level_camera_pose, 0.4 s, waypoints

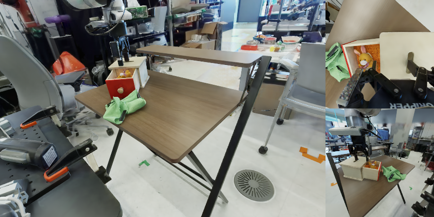R -196 204 788, -1 100 -2, 14 2 99, 78. Camera 323, -5 50 86, 100 9 0
R451551447499600498514502599078

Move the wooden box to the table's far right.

R452554448500600500514500599078
